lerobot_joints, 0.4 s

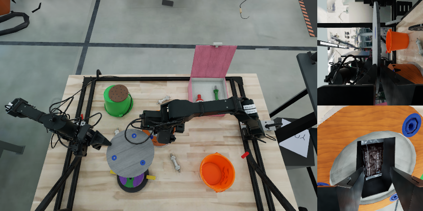R joints 4 123 116 -68 11 -84, 7 17 168, 18 27 -95, 6 96 29, 34. L joints -22 16 8 8 -3 90, -90 215 238, -34 -94 0, 0 0 -100, 4. Camera -254 5 919, 44 1 -90, -1 -100 -2
{"right_j1.pos": 4.0, "right_j2.pos": 122.8, "right_j3.pos": 116.3, "right_j4.pos": -68.5, "right_j5.pos": 10.7, "right_j6.pos": -83.6, "right_grip.pos": 43, "left_j1.pos": -21.9, "left_j2.pos": 16.3, "left_j3.pos": 8.1, "left_j4.pos": 8.5, "left_j5.pos": -2.7, "left_j6.pos": 90.2, "left_grip.pos": 5}

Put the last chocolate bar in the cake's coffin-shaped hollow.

{"right_j1.pos": 3.8, "right_j2.pos": 123.0, "right_j3.pos": 119.3, "right_j4.pos": -71.3, "right_j5.pos": 10.4, "right_j6.pos": -83.3, "right_grip.pos": 44, "left_j1.pos": -21.9, "left_j2.pos": 16.3, "left_j3.pos": 8.1, "left_j4.pos": 8.5, "left_j5.pos": -2.7, "left_j6.pos": 90.2, "left_grip.pos": 0}
